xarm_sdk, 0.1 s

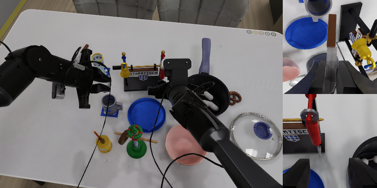R 474 -79 149, 71 13 -70, 17 -99 -1, 42. L 417 111 194, 35 -48 -81, 94 15 32, 12. Camera 116 -37 698, 49 7 -87, 14 -99 0
right.set_servo_cartesian([473.8, -78.7, 148.8, -179.3, -45.9, 9.3])
right.set_gripper_position(445)
left.set_servo_cartesian([416.7, 110.7, 194.1, 158.2, 29.9, 87.7])
left.set_gripper_position(125)

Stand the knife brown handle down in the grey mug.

right.set_servo_cartesian([481.3, -65.4, 159.3, -180.5, -47.8, 11.0])
right.set_gripper_position(434)
left.set_servo_cartesian([412.0, 104.7, 184.6, 161.1, 31.9, 90.1])
left.set_gripper_position(0)
